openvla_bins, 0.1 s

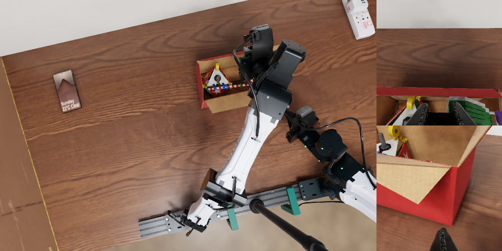R 324 -44 888, -51 -73 46, 84 -54 7, 0. L 172 -209 753, -15 -66 74, 98 -21 1, 18. Camera 1043, 0 -13 -99

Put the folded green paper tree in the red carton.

128 128 128 127 128 128 0 129 127 131 128 128 128 0
